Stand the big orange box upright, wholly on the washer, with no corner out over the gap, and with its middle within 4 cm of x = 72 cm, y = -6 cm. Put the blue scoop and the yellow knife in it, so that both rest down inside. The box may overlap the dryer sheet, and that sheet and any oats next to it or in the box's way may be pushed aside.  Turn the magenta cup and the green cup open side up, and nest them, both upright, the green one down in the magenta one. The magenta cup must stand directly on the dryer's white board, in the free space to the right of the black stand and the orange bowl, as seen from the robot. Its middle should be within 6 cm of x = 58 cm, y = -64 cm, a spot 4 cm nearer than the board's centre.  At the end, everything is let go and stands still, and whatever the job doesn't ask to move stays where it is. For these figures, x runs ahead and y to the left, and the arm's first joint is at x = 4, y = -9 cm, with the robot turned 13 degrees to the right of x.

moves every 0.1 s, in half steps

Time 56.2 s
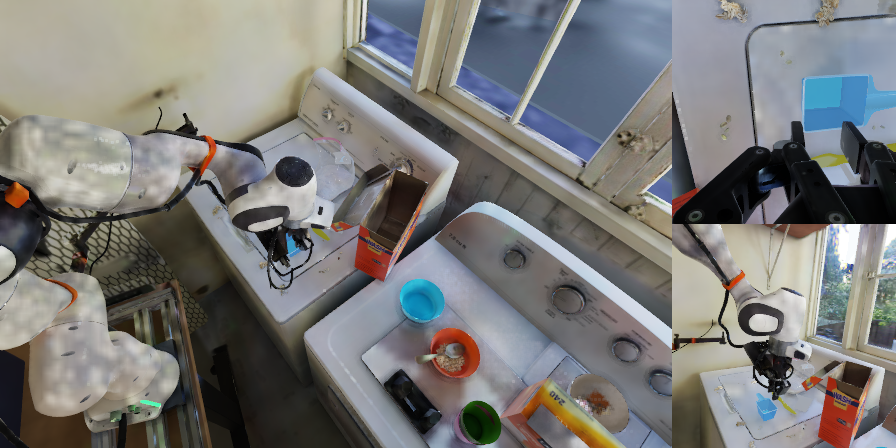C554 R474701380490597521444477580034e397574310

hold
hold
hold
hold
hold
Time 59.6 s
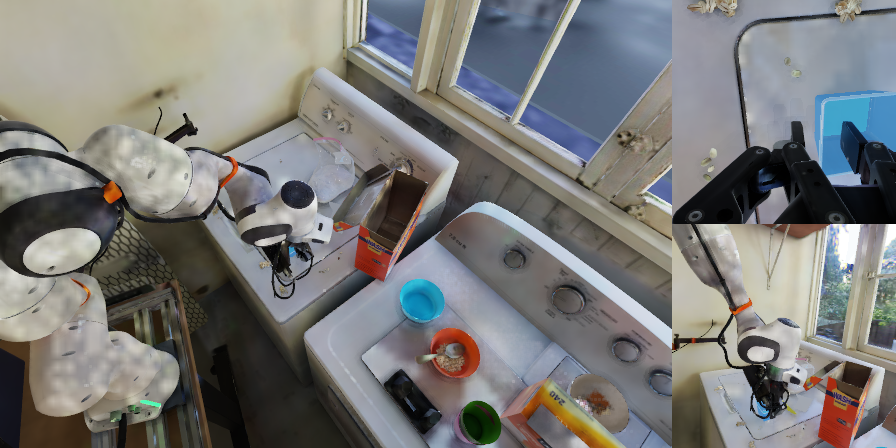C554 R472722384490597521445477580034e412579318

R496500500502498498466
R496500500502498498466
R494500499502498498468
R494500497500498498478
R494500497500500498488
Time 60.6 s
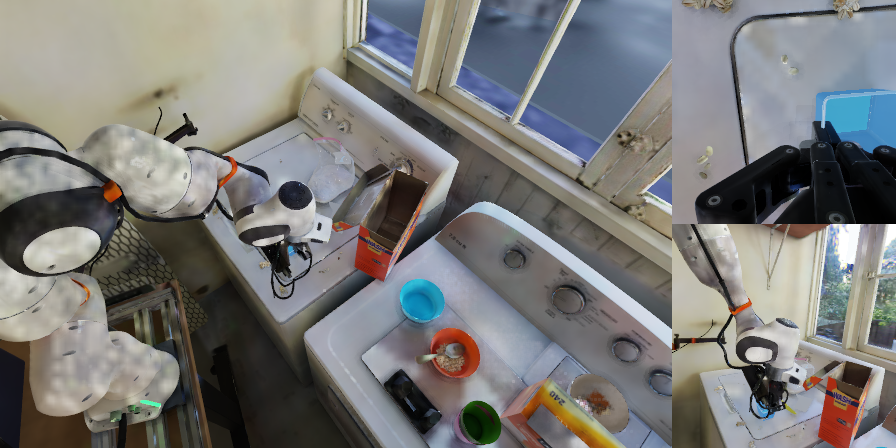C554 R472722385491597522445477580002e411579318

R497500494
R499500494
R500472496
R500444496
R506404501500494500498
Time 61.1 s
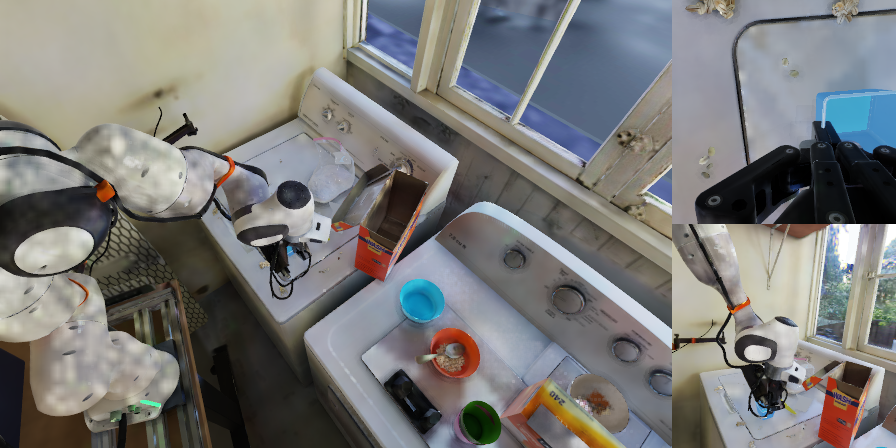C554 R472720384491597522444477580002e409578316

R510372503500490500498
R523346508498478496498
R537332509499468492498
R551322513497458488498
R561318513497450486498
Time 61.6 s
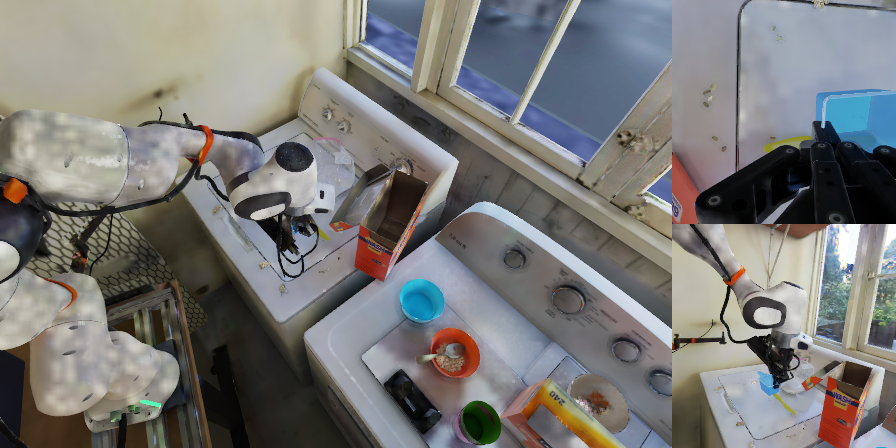C554 R476693386492597522431479569002e397574310

R573318517495442484498
R581320517495438484498
R599330519494428481498
R613340520492418481498
R638370524490404479498
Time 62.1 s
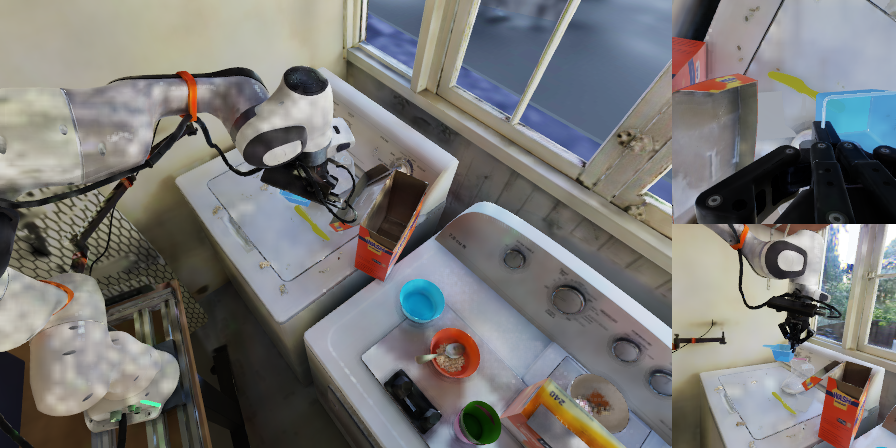C554 R489660390497598519405491531002e396574309

R660398530488396477498
R682442532486386479498
R698474532484380478498
R704508526484380480498
R709528521484382480498
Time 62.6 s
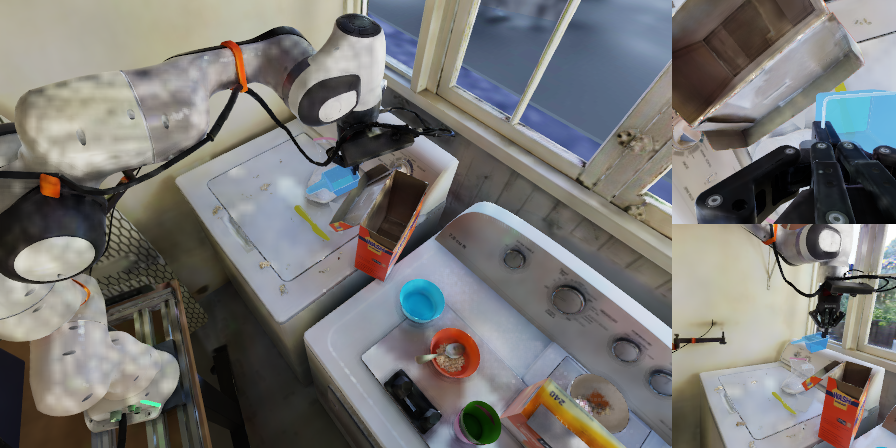C554 R516649395503599512410508458002e415581317

R687536515483396484498
R668534511485410487498
R628524507489434491498
R600512503493454493498
R572504498496472498498
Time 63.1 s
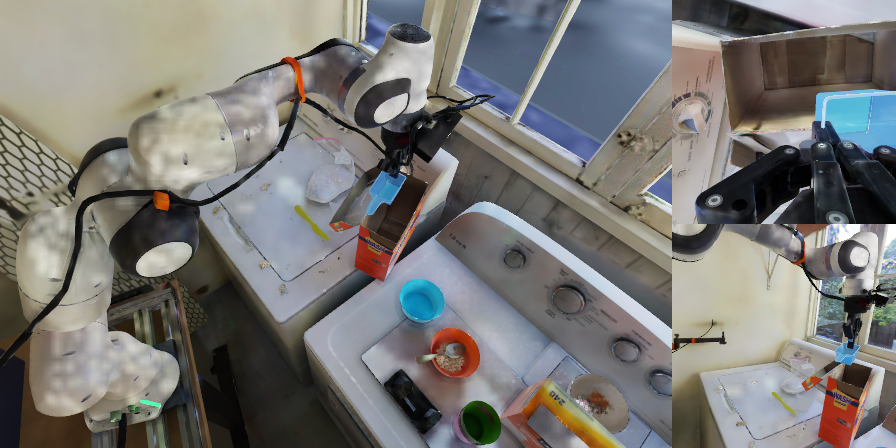C554 R538656397507600507443510419002e433595326

R555498493496482498498
R541498490498490500498
R531500487
R525500486
R522502484
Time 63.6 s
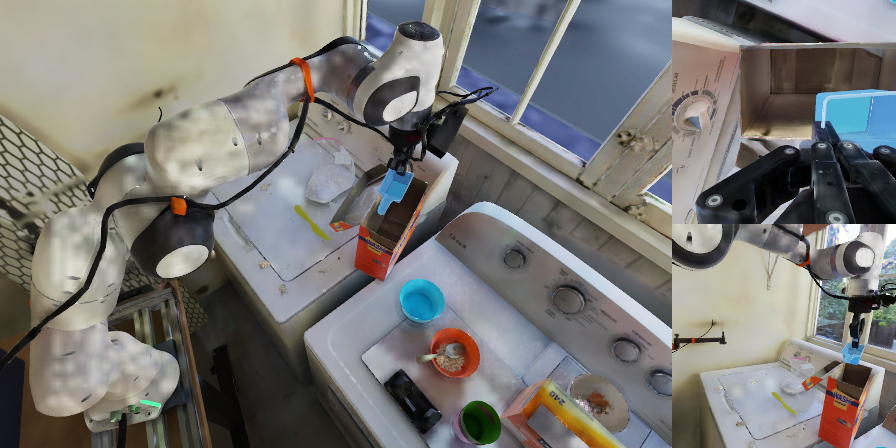C554 R542655399507599507449510414002e437599327

R520502484
R520504484
R519502486
R515500491
R508498499
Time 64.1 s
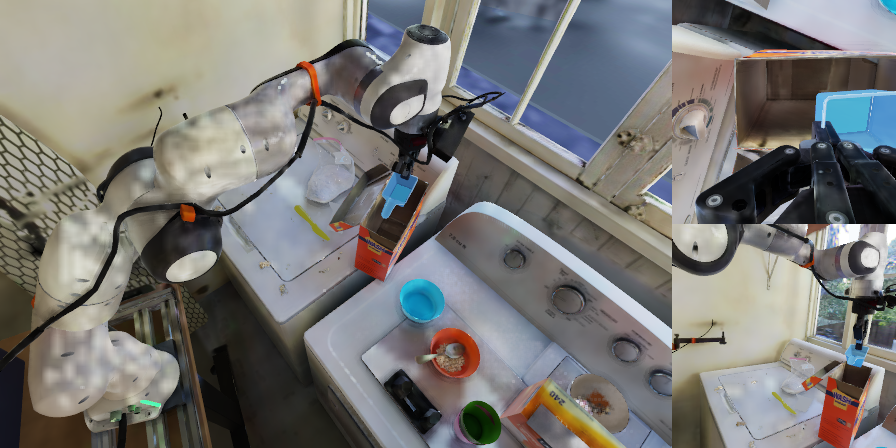C554 R544656396507600506448509415002e439601327

R502496502
R498496504
R496498502
hold
hold
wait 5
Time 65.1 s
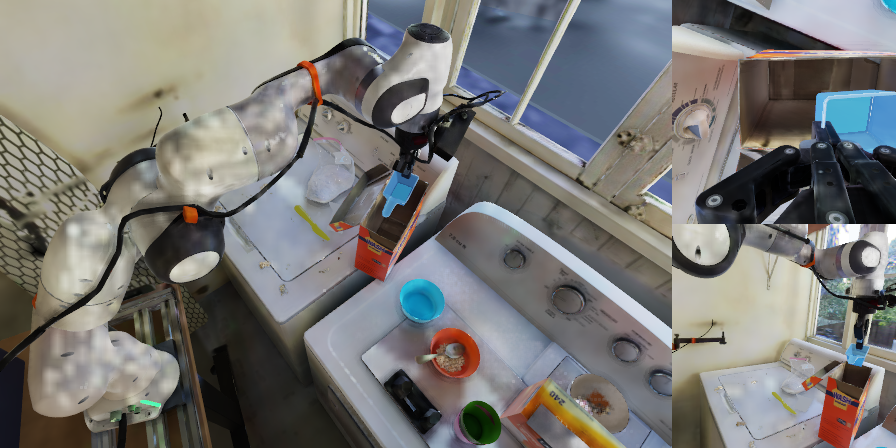C554 R545656397507600507448509415002e440601327

hold
hold
hold
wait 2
R500496498
R500496498
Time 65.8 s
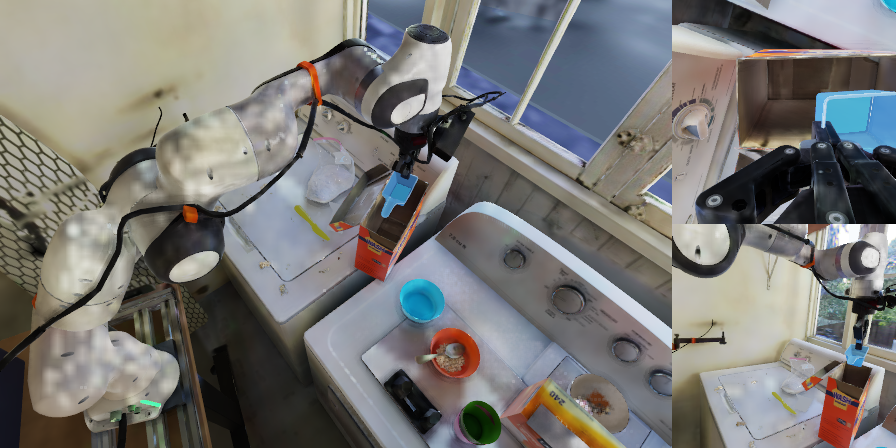C554 R544656397506600506448509415002e440601327

hold
hold
hold
R497516508
R495532516502496500498
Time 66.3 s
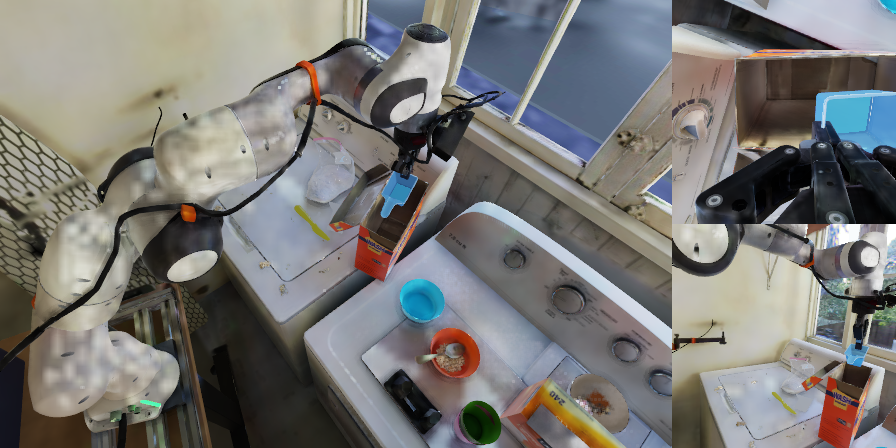C554 R544656397506600506448508415002e439601327

R497562516
R499584514
R501600508
R502606504
R504606502
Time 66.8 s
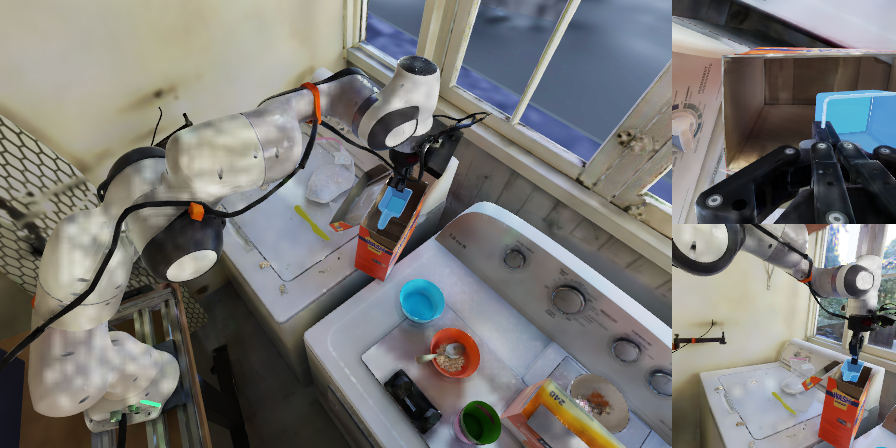C554 R543673398506600506449508414002e439601327

R504604502
R506604505
R509606507
R511608509
R513608509
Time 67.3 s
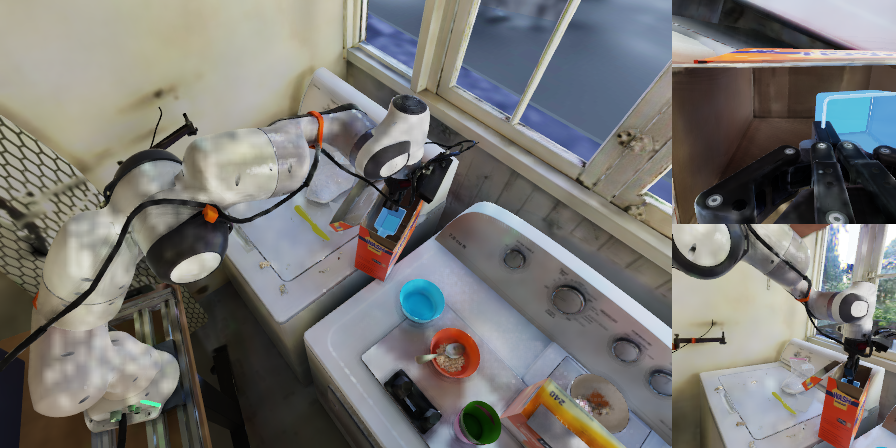C554 R542692398506600506449508414002e441603328

R515606509
R515602511
R515582511
R515564511
R515544513
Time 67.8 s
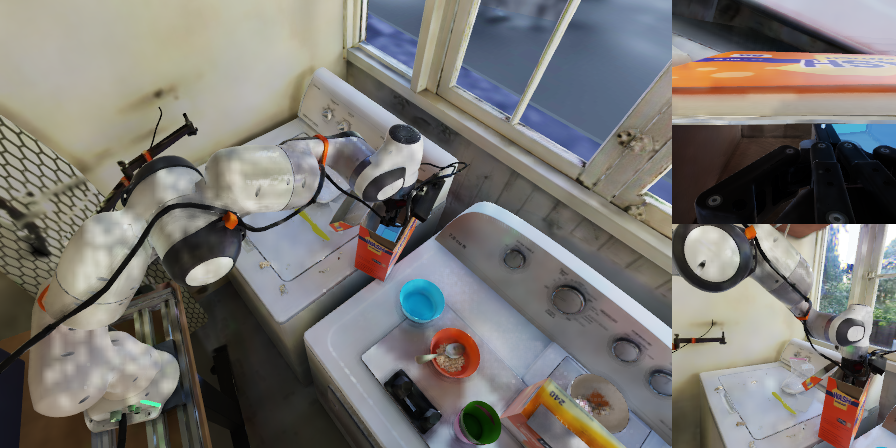C554 R542708397505600506450508414002e444607329

R515532513
R515520513
R515514513
R515510511
R515508511
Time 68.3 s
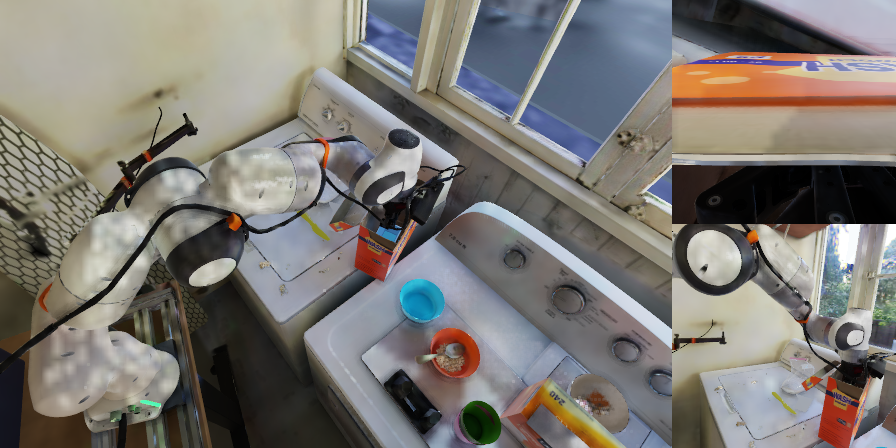C554 R543710397506600506450508414002e444608329

R515508511502500498514
R515508511502500498511
R513508511502500498509
R511506511
R509504511
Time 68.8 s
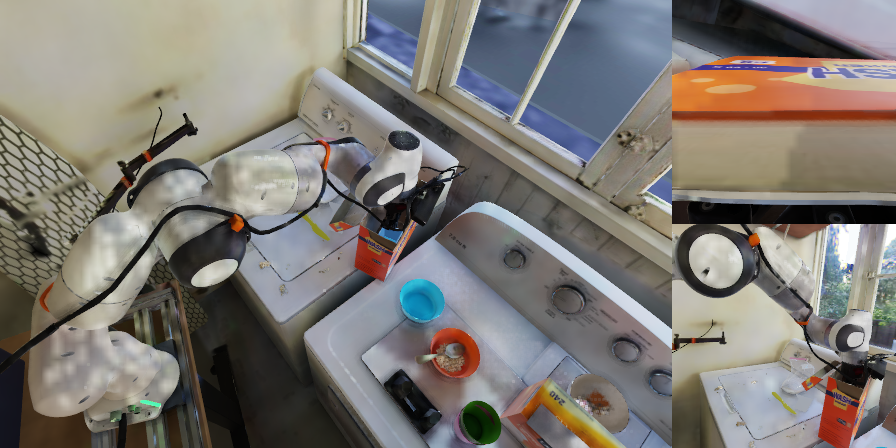C554 R544712398507600506450509414013e445609329

R505500509
R503498506
R500498504
hold
R496498498
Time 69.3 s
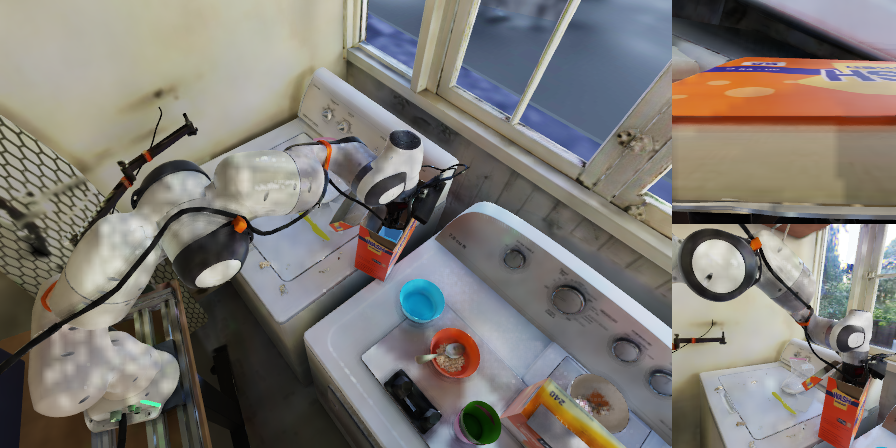C554 R545712399507599507450510414013e446610330

R496500496
R496500496
R496500496
R496500498
R494500497
R494500497
R496500498
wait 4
R498472498
R498444498
R496400498
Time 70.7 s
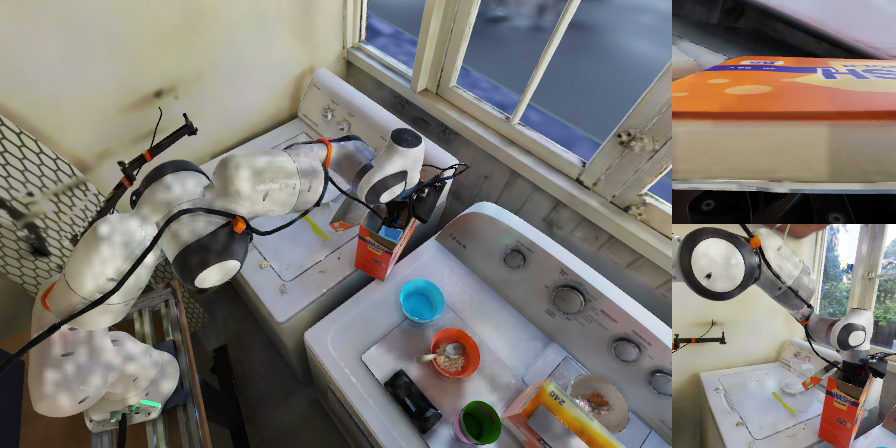C554 R545709399506600507450509414013e445609329

R494364497
R492342497
R492334497
R490338499
R490346501
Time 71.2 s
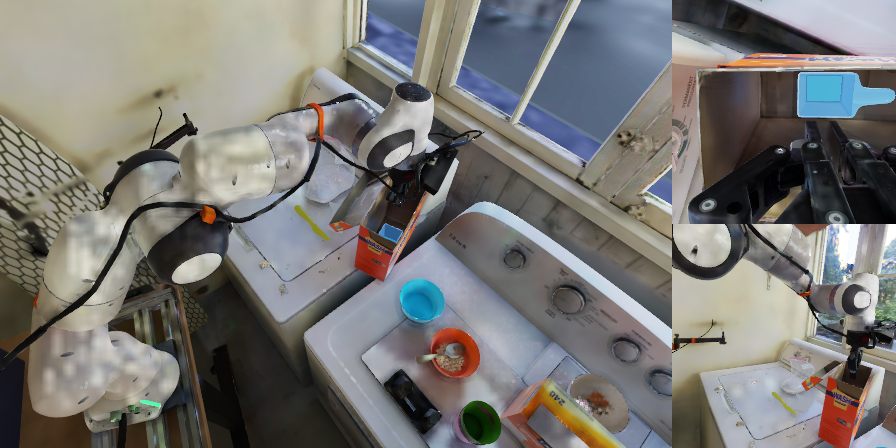C554 R544680398508600505450508414013e440602327

R488370505
R487392509502500502500
R466428519496504504532
R449454530488508503532
R414484545476516502529
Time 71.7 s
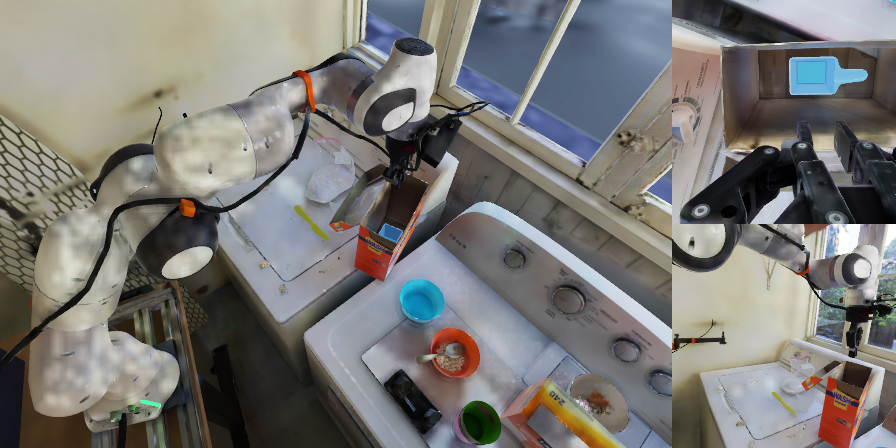C554 R539663399506600501447504415029e437599329

R389502552464520499520
R370512559457524492511
R362512558453524486500
R360514556454522478500
R363516552456522474500
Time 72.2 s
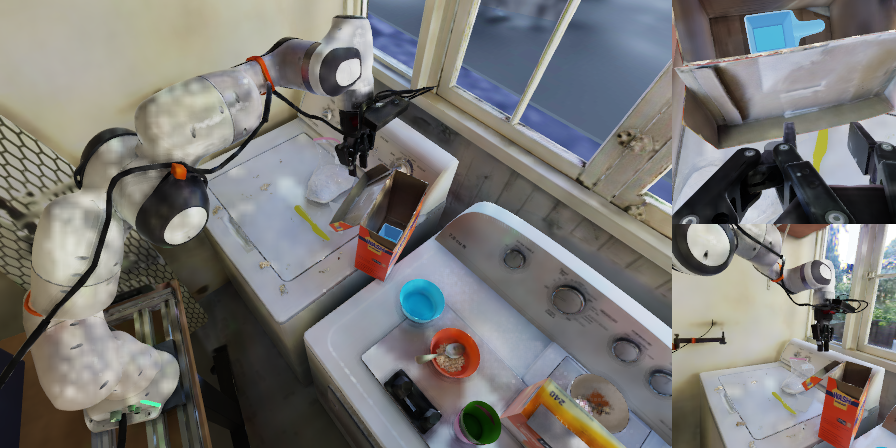C554 R514666411509596473435485425045e428599340

R372536545461518468500
R380554539463516465500
R393588531469512463500
R403612526473510461500
R416636521477508462500
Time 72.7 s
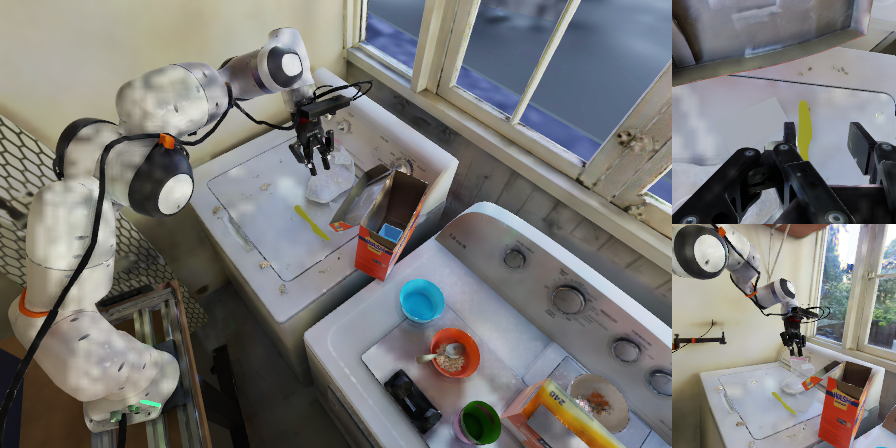C554 R490679420525583450425484435045e418600350

R428648520483504462500
R438656521487502463500
R442656519489500463500
R450638518491498467500
R458622518493498471500
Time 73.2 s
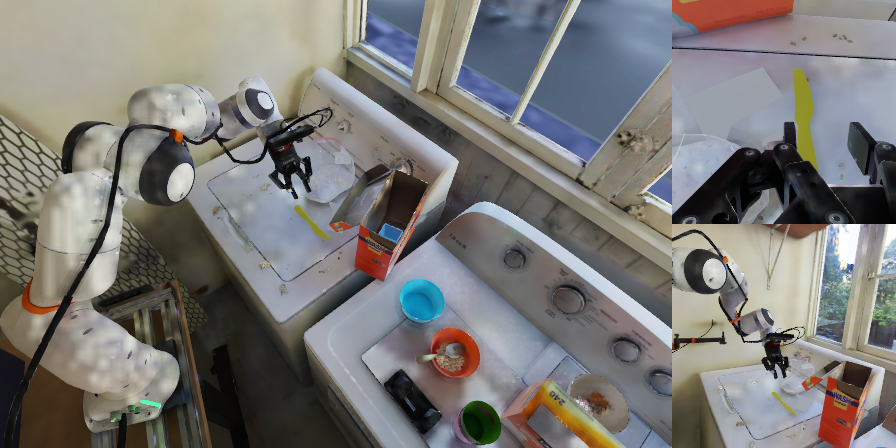C554 R475707423541570441422494438045e412608360

R472588518496498480500
R484562517499498484500
R495538516501498488500
R501524516503498490500
R505514516503498494500
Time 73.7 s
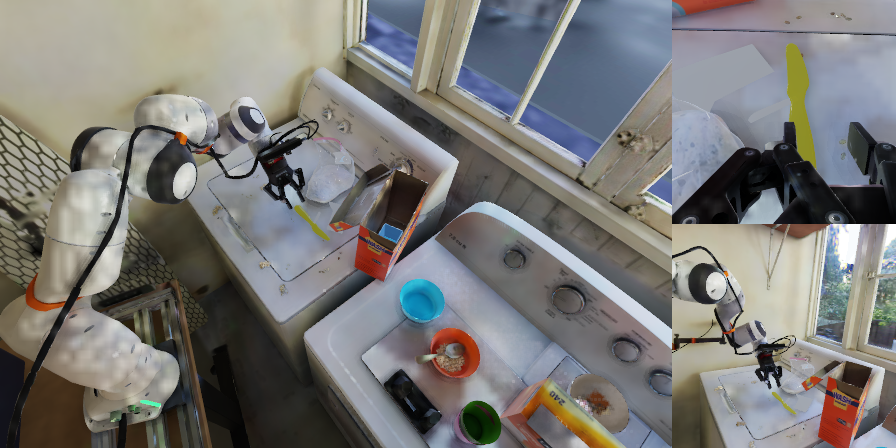C554 R471717423546564439421498438045e410614365

R507510517504498496500
R507508517
R507506517
R505508516
R505508516
R503508512
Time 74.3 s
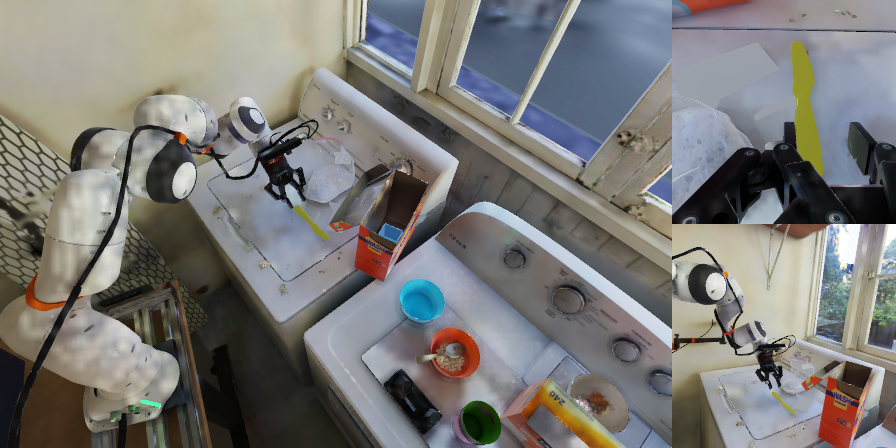C554 R472718424548564440422500438045e409615366

R501506508
R500504504
hold
hold
hold
hold
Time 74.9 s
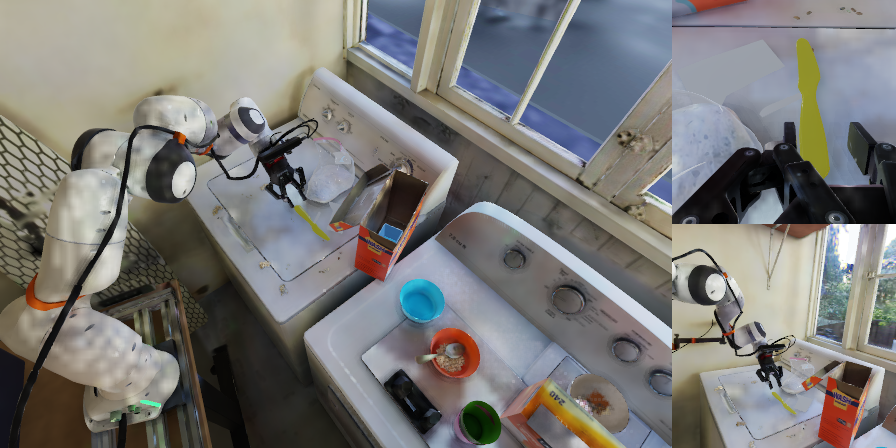C554 R472718425548564441422501437045e409615366

R496500498
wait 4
R500504500
R498510502
R498516504
R500516504
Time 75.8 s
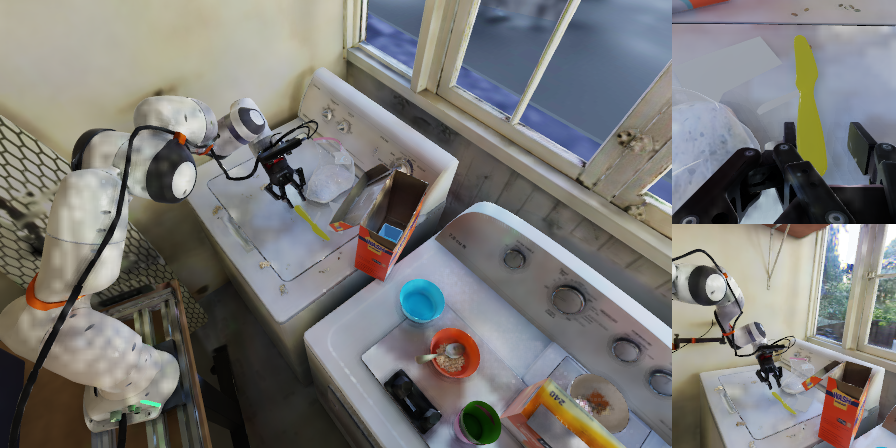C554 R472719425548565440422500438045e409616366

R500518504
R499520506
R499522506
R499524506
R499524506
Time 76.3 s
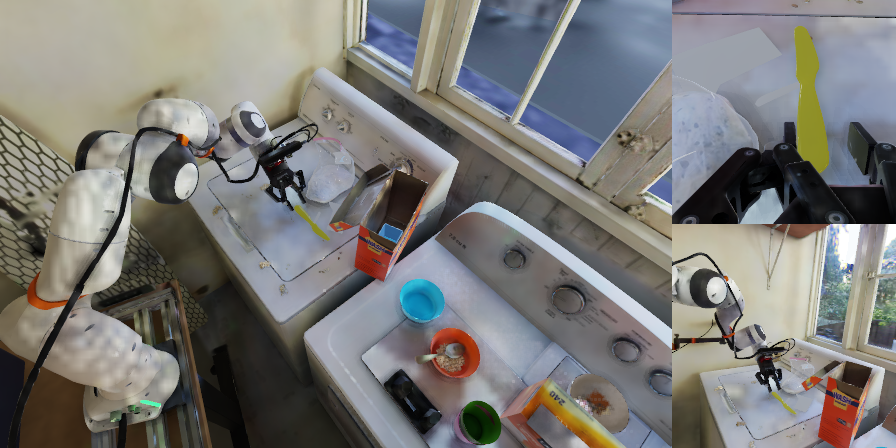C554 R471723425547565440422500438045e409617367

R501524506
R502520504
R502518504
R502516504
R502516504
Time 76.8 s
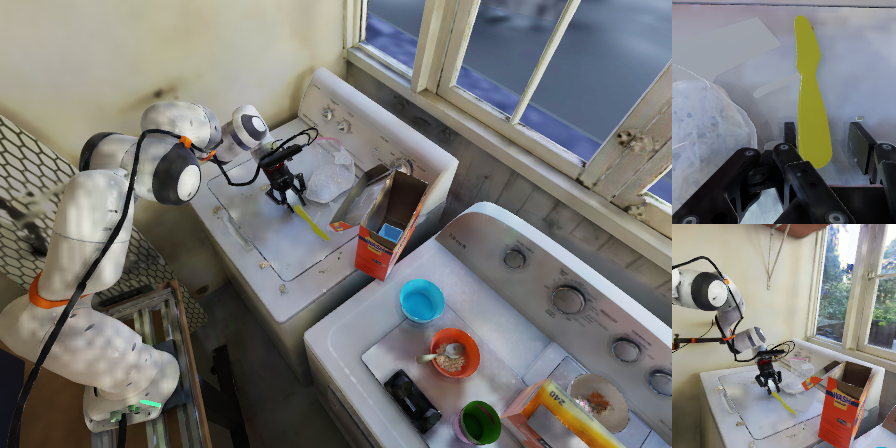C554 R471726425547565440422500438045e409619368

R502516504
R504516504
R504516504
R504518504
R500500500
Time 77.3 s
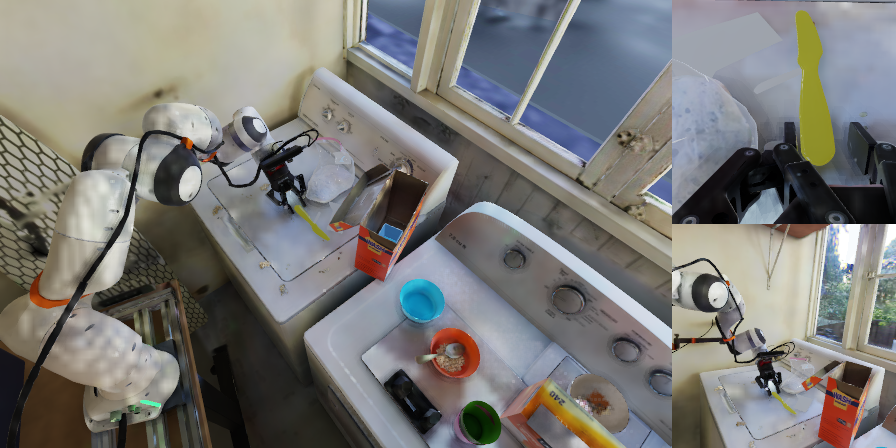C554 R471727426547565440422500438045e409620368

hold
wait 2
R500500500500500500460
R500500500500500500460
R500500500500500500460
R498502498500500500468
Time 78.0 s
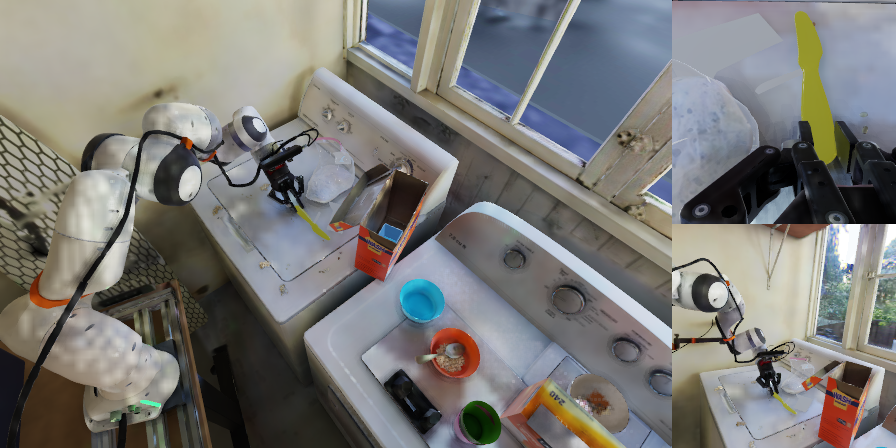C554 R471727426547565440422500438023e409620368

R500502498500500500477
R500502498500500500477
R500502498500500500477
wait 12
R500474498
R500448498
R497408490502504498490
R494372481504506498490
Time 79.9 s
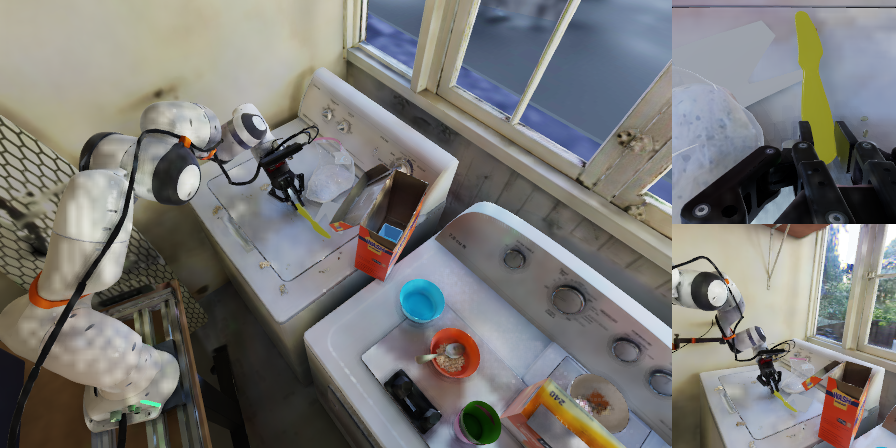C554 R472723426548565441421502438023e409617367

R486346459510514495490
R479336438515522493490
R472328413521530490490
R467324395527536486490
R464322382529540485490
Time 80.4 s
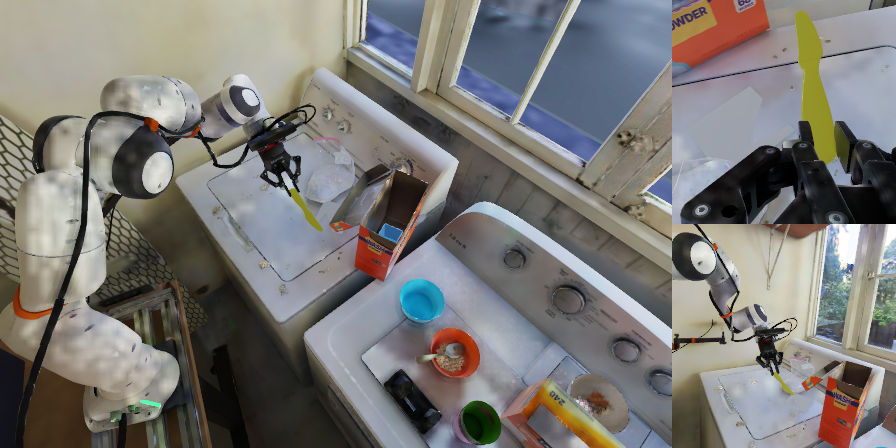C554 R470696418543570443413515453023e405599354

R461320376531542485490
R463320376534544483490
R465322376534544481490
R472322381538548479490
R478324384540552479490
